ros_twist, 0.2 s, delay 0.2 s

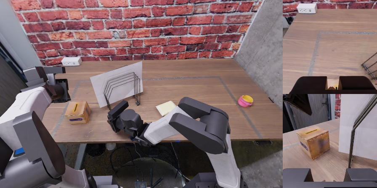R 302 212 52, 60 77 -21, 78 -62 -7, 16. L 371 405 157, 79 7 -61, 7 -100 -3, 0. Camera -73 53 630, 70 -1 -72, -2 -100 -1

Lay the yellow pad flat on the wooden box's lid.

right_twist: {linear: {x: 0.028, y: -0.138, z: -0.003}, angular: {x: -0.28, y: 0.17, z: -0.12}}
right_gripper: {position: 0.022}
left_twist: {linear: {x: 0.000, y: 0.000, z: 0.000}, angular: {x: 0.00, y: 0.00, z: 0.00}}
left_gripper: {position: 0.000}
